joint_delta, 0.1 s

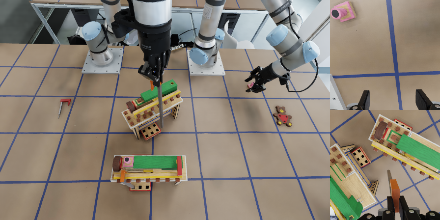R joints 114 -68 49 -79 -90 144, 564 23 451, 12 5 -99, -86 50 -8, 11. L joints -38 -87 -123 -79 86 -31, 314 537 128, -17 -30 -94, 98 -13 -13, 66. Camera 869 24 809, -50 5 -87, 2 100 4

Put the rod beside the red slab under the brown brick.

R489513472524501529489 L531521471539511507499
